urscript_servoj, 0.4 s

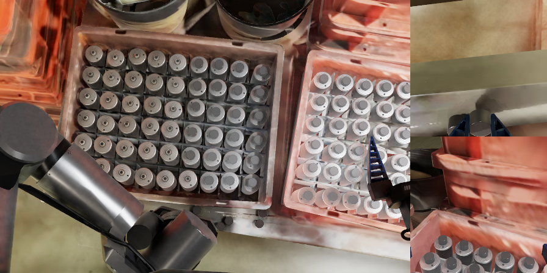R joints 29 -11 -30 -132 97 -46 33, 339 -318 229, 93 25 -27, 27 -96 2, 101. L joints -76 24 -106 -122 -141 -77 -28, 199 26 24, 20 -3 -98, 17 98 1, 14. Camera 180 -12 1020, 17 1 -98, 7 -100 0
servoj([0.5092, -0.1997, -0.5217, -2.2955, 1.6925, -0.7948, 0.5739]) # right
rq_move(0) # right
servoj([-1.3333, 0.4175, -1.8508, -2.1261, -2.4545, -1.3430, -0.4968]) # left
rq_move(219) # left

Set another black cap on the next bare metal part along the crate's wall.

servoj([-1.4499, 0.5364, -1.7145, -2.3288, -2.2417, -1.4330, -0.6945]) # left
rq_move(255) # left
